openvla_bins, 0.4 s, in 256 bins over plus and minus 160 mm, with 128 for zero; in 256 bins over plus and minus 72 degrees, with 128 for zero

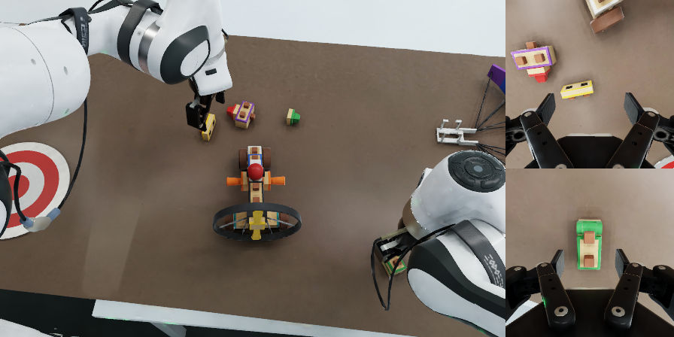R 296 170 815, 1 49 87, 94 -31 16, 60. L -96 -123 932, 0 51 86, -43 78 -46, 87. Camera 859, -1 -49 -87

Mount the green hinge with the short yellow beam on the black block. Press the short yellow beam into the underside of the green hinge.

128 128 128 128 128 128 176 122 127 150 128 122 118 252
